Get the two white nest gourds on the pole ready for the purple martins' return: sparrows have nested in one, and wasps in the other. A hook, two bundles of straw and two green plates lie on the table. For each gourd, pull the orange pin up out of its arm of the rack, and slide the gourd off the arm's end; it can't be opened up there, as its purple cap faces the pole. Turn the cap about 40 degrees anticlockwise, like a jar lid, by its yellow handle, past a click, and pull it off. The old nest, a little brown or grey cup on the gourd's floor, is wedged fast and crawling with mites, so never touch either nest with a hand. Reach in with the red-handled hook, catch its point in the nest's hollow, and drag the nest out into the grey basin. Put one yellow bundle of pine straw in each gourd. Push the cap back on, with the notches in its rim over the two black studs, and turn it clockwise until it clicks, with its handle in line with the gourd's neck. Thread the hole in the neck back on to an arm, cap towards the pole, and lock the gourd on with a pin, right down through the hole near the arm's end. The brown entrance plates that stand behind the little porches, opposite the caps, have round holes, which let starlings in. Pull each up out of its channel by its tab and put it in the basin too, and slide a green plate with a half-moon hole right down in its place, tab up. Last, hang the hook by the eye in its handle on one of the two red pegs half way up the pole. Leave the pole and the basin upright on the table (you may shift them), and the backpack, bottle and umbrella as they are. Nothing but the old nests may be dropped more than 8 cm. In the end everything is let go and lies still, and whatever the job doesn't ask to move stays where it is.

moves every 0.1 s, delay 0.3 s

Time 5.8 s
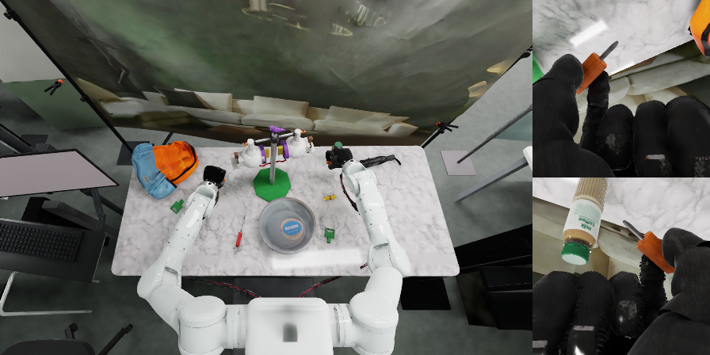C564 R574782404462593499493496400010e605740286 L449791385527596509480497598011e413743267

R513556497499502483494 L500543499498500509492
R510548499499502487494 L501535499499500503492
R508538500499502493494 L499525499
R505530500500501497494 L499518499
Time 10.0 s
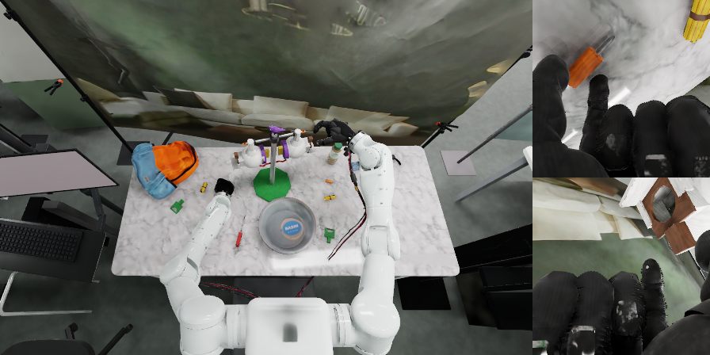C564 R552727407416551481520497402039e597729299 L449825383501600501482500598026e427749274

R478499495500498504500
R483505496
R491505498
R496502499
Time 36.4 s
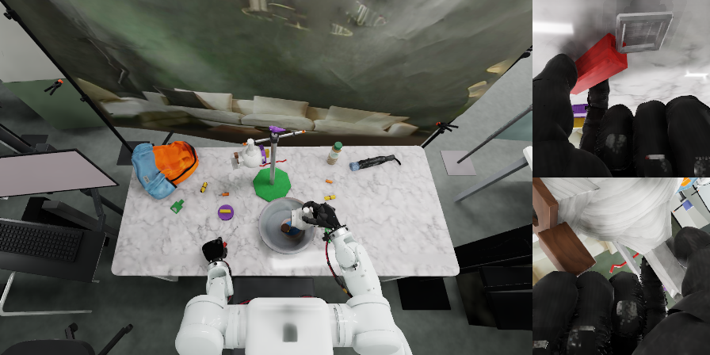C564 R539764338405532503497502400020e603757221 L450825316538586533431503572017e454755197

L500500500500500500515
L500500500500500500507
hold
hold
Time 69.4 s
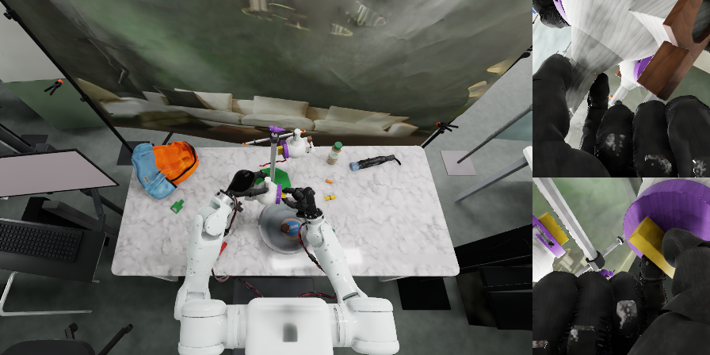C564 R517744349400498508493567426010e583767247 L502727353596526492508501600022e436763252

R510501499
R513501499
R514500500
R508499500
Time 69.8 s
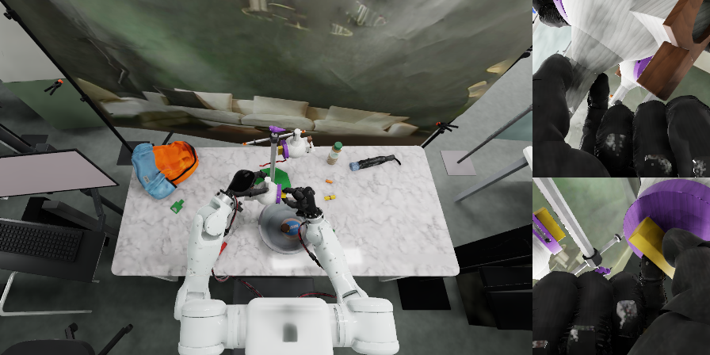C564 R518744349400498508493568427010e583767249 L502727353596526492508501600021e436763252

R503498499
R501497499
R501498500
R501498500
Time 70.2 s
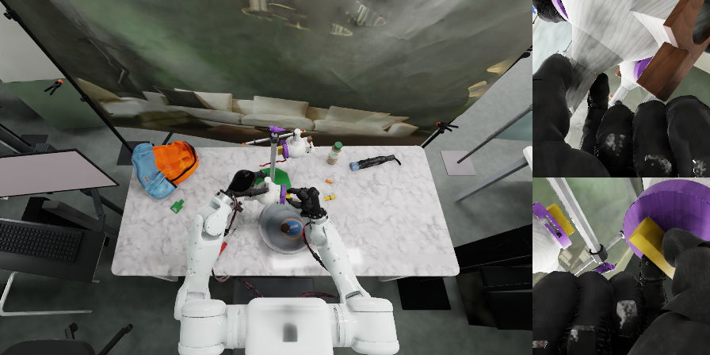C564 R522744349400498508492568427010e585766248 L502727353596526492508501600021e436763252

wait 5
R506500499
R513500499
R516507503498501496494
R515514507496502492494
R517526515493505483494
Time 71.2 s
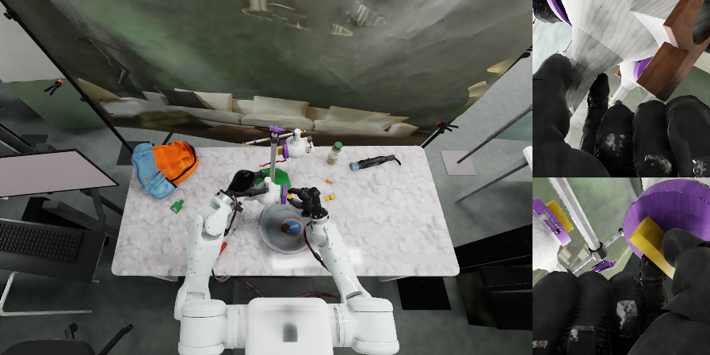C564 R525744349400498508492569428010e587766247 L502727353596526492508501600021e436763252

R517536522490508477494
R518541526489509473494
R516544527488509471494
R516543528489510471494
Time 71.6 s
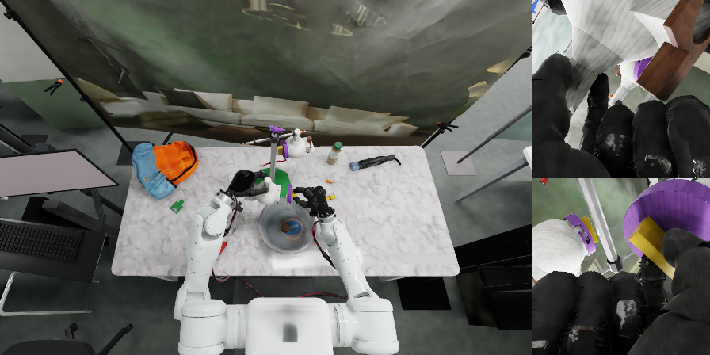C564 R530752354402517512501563422010e592764247 L502727353596526492508501600021e436763252

R515542528489509472494
R513542528488509472494
R513543529488509471494
R512544529488509471494
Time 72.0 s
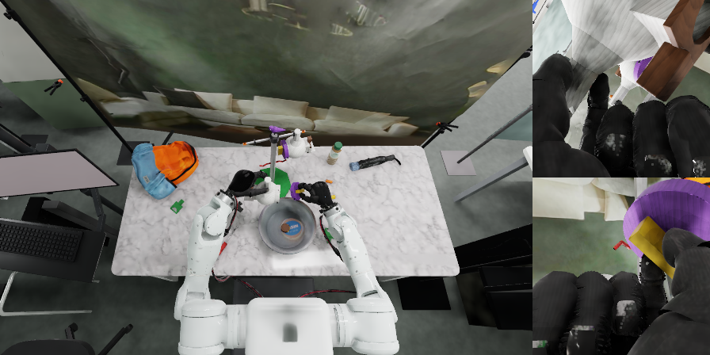C564 R537772365421559519513545412010e598762250 L502727353596526492508501600021e436763252

R513544530488509471494
R510544529488508472494
R509545529488508472494
R507542524490507478494
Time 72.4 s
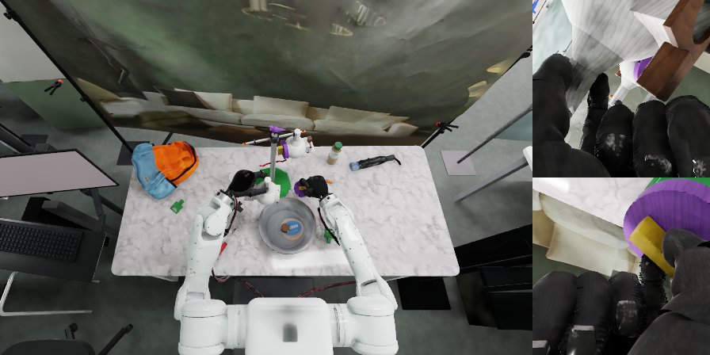C564 R544791378457589514514522403010e598759260 L502727353596526492508501600021e436763252

R505539519492506483494
R503535510495503490494
R499530504497501496494
R500524500
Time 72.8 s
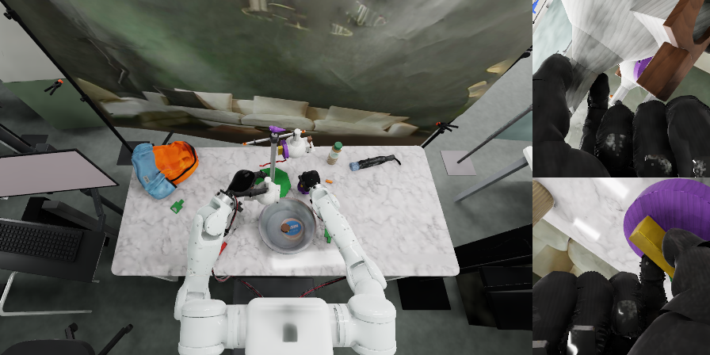C564 R549808388493600503507503400010e590757274 L502727353596526492508501600021e436763252

R499518499
R499509500500500499514
R499503500500500499510
R498500500
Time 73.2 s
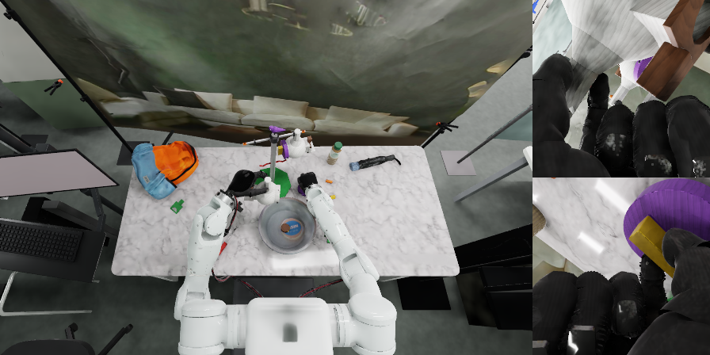C564 R549819390499600499505499400010e585755279 L502727353596526492508501600021e436763252

R498501499
R498501499
R498501500
R498501500500499500516
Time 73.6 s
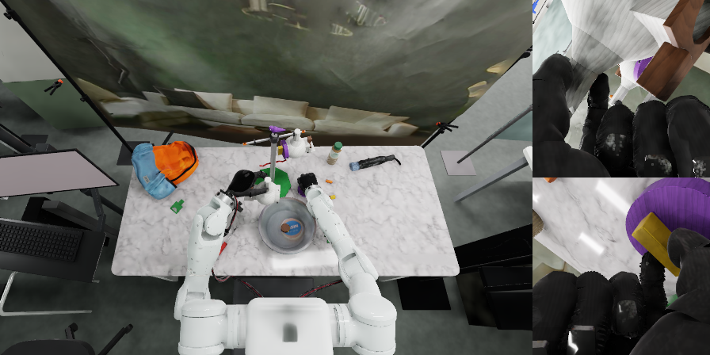C564 R550820390500600499505499400015e584755280 L502727353596526492508501600021e436763252

R499501499500500500516
R500500500500500500507
hold
hold
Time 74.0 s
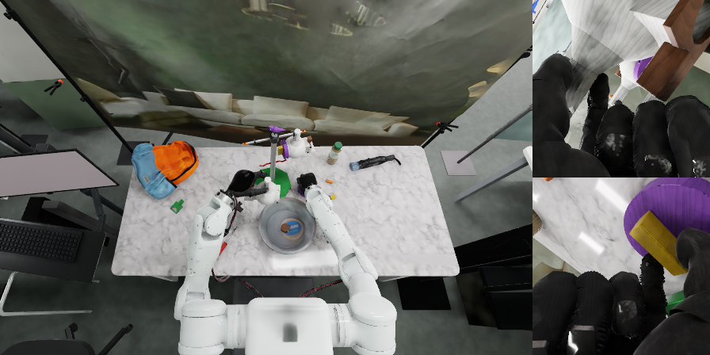C564 R549821390500600499505499400029e584755280 L502727353596526492508501600021e436763252

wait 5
R500492500 L491502504
R500484500 L483503508500501500490
R497473498501499500500 L466507516500502500490
R495467496 L454508521501503500490
R481463486502494499500 L445510527501502500490
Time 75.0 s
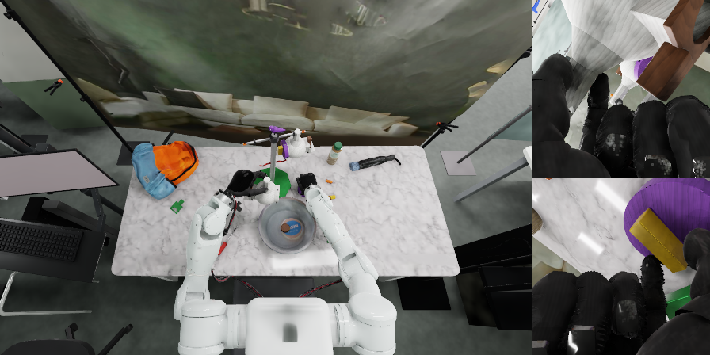C564 R549819390500600498505498400029e585755279 L500727354596525491509501600021e435762253

R469462477503490497500 L443510528501502499490
R458465469503487496500 L451508524501502499490
R452467465504486496500 L461506519
R449477461504486495500 L473504513500501500490
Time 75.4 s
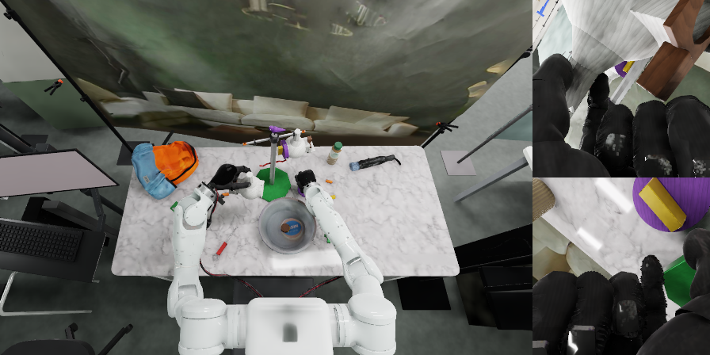C564 R544806386502600500510500401029e589756276 L482730361596524486515499599021e430759257

R447486459503485495500 L479502510
R445495457503485496500 L489501506
R444498457503485496500 L495500503
R444505456502485496500
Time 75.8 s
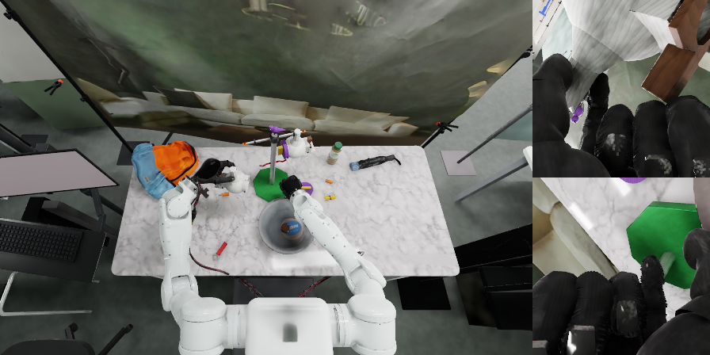C564 R523794370510599506532503405029e590758272 L468733367596524483518498598021e426755262

R444506457503486496500
R445510456502486495500
R445511456502486495500
R446513457502486496500
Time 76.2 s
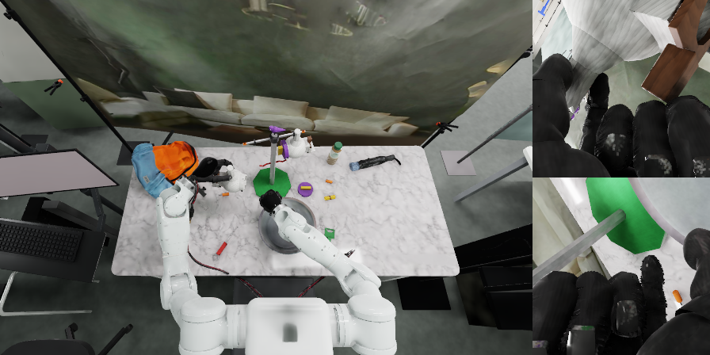C564 R504794355514598513548505413029e586760270 L466733368596524484517498598021e425754263

R447515457502487495500
R447516458502487495500
R447516457502486495500
R450515460503486495500
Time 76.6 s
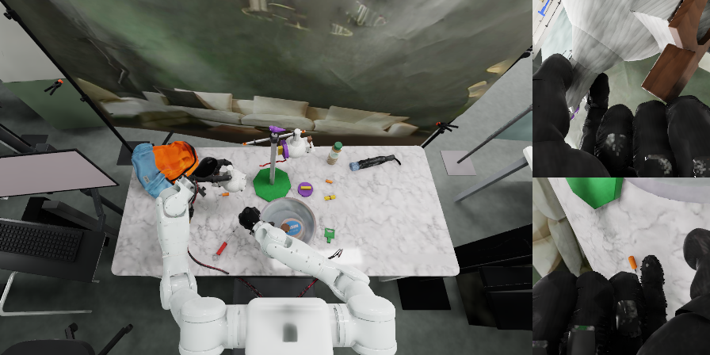C564 R482798338517596520565504424029e577762269 L466733368596524484517498598021e425754263

R451514461503487496500
R459514467502490496500
R466515473501491496500
R478517484501494497500
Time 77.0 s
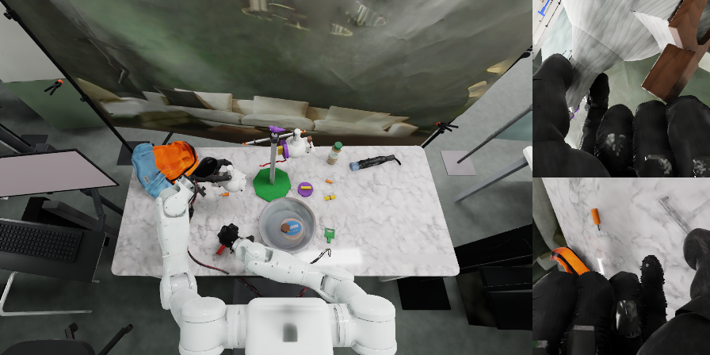C564 R460804321519594528578503438029e565762269 L466733368596524484517498598021e425754263

R488518491501497498500
R497518498
R500516500
R501509501
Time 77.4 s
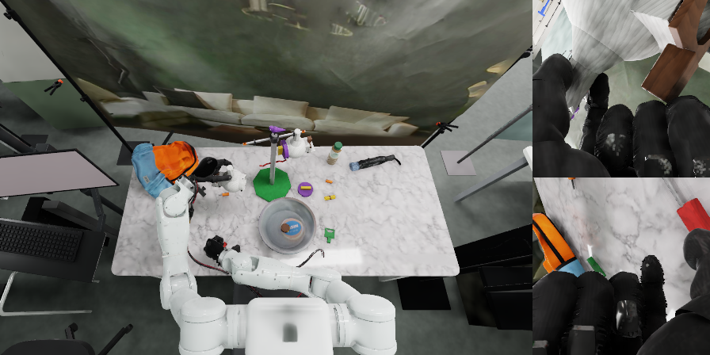C564 R448810312520593532585500447029e555762268 L466733368596524484517498598021e425754263

R500503499
hold
hold
hold
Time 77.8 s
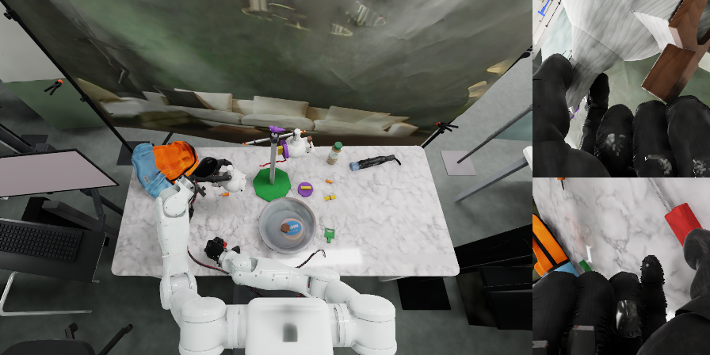C564 R448815312520592532585500447029e554761267 L466733368596524484517498598021e425754263

hold
R501506501
R501512502500502501500
R503519503
R503522502
R504519503
R503514502
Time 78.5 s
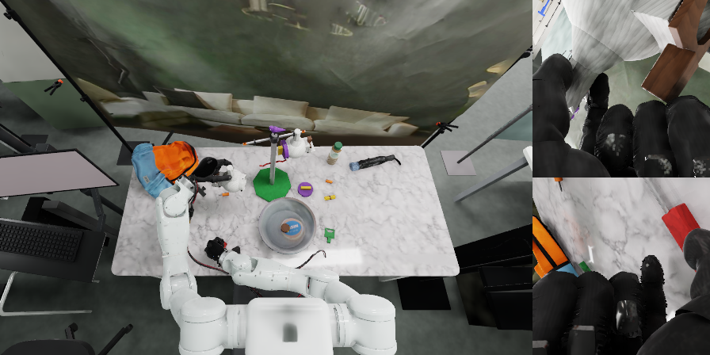C564 R448818313519593532584501446029e553761267 L466733368596524484517498598021e425754263

R501510501500501499485
R501509500500501499485
R501506500500500500479
R501503500500500500486
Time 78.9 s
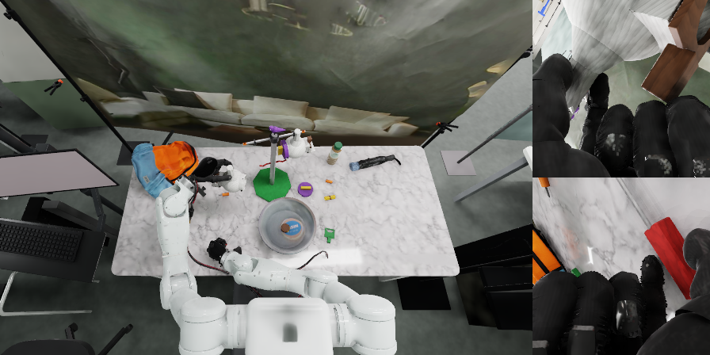C564 R449824313520593532584501446026e552761266 L466733368596524484517498598021e425754263

R501501500500500499491
R502501500500500499491
R501501500500500500491
hold
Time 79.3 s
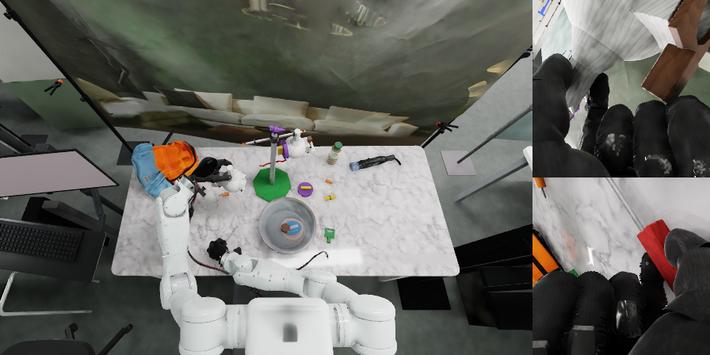C564 R448825313520593532584501446013e552761266 L466733368596524484517498598021e425754264

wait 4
R501492500 L511505497500504502490
R501484500 L522509495499509505490
R504470500500498501491 L534514492497512507490
R508462500500497501491 L539515491497514508490
R525460498501492502491 L550520488497518510490
R540461494502487504491 L558523487496521512490
R555466494503485504491 L563523486496522512490
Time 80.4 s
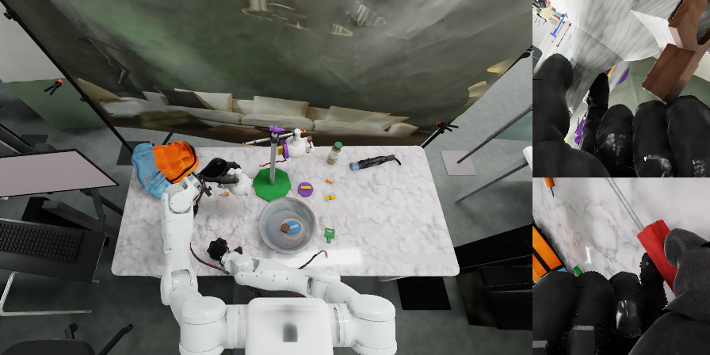C564 R451819312521593532585499447013e557762267 L476737366591531471530503595021e426753267

R558467492503484504491 L563522486496522512490
R561470492502483504491 L563523486496523512490
R563473493502483504491 L563523486496523513490
R565477494503483504491 L559521487496521512490
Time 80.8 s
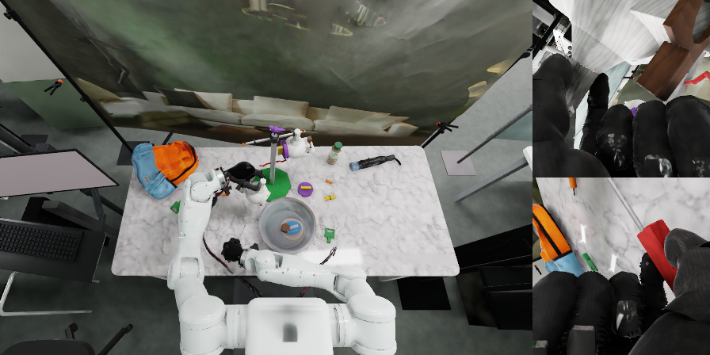C564 R473805309510593537594503467013e586758270 L501749359568543441558518580021e434749280

R565480493503483503491 L555519488496519511490
R566482494503484502491 L542515491497514508490
R566482495503484503491 L531510493498510506490
R566483496503484503491 L524509495498508505490
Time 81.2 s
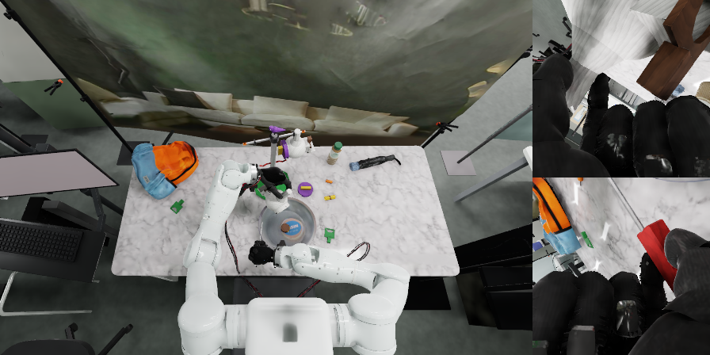C564 R499797305494592539599509493013e615744268 L525758354539548422574533558021e448742293

R566485496503484502491 L524508494498508505490
R560486498503486502491 L515504496499505503490
R556489500503488501491 L506501499
R545490504503490501491
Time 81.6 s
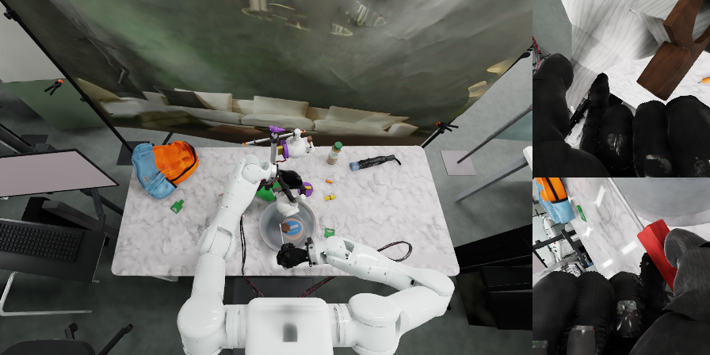C564 R523791301481591538598514516013e631726261 L534762352526548416578540548021e458737299

R535491507502492501491 Le496497502
R517492514501495500491 Le496497502
R505494520501498500491
R495493519
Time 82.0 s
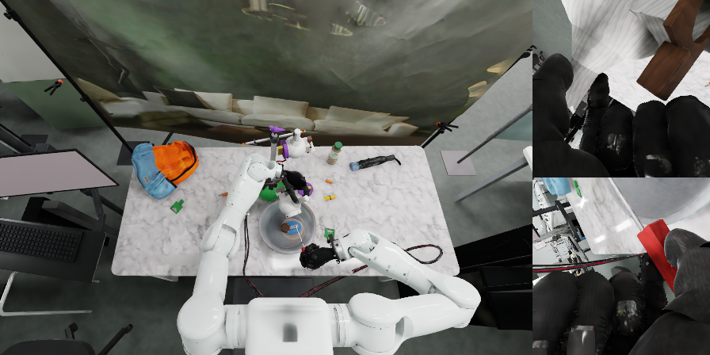C564 R544786300472589536593516534013e638714256 L537763351523548415579541545021e461734300

R494495517
R495496510
R497498505
R498499501
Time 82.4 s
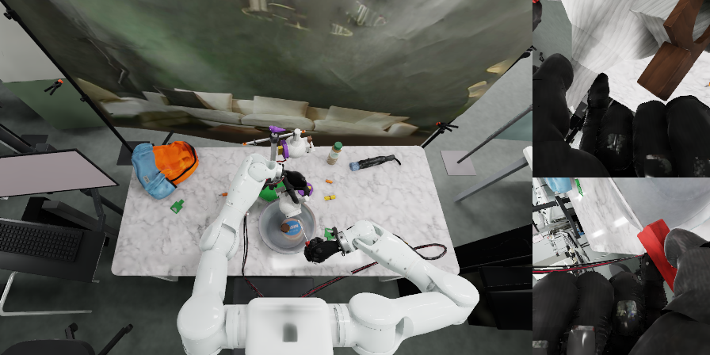C564 R546784306471589536592515537013e637715257 L537763351523549416579542545021e461734301

R498499501
R499498501
R499498501
hold
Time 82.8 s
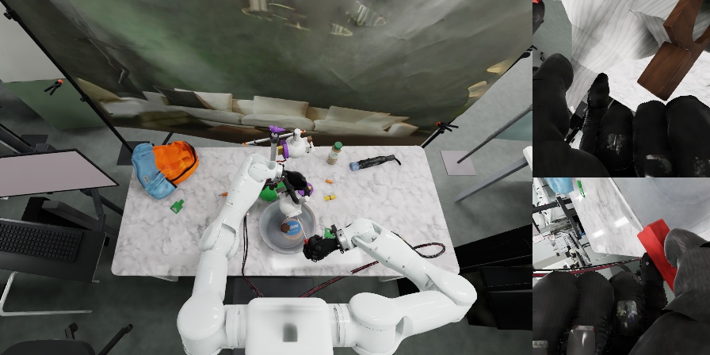C564 R545784308471588536592515537013e636716259 L537763351523548415579542545021e461734301

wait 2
R497498507500499501491
R495496513500498502491
R494494520
R493493523
R491492525
R491492525
R492494522
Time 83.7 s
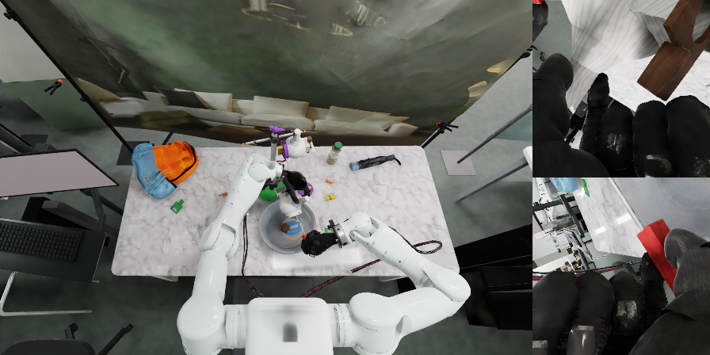C564 R543782313468588535591517539013e634719263 L537763351523548415579542545021e461734301

R493495519
R494502512
R495507506
R496509502
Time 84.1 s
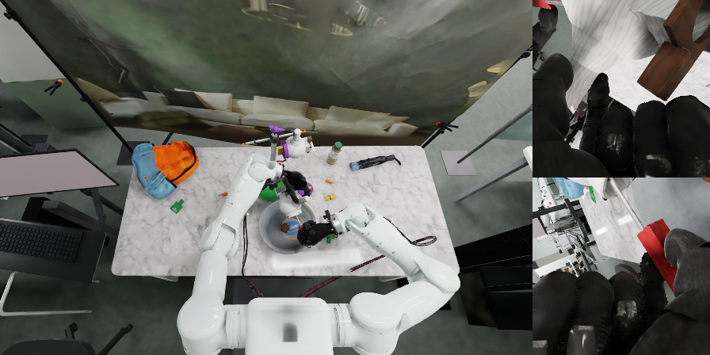C564 R539779323468588535591517539012e631722269 L537763351523548415579542545021e461734301

R496510500
R500509496
R503507491
R506506488
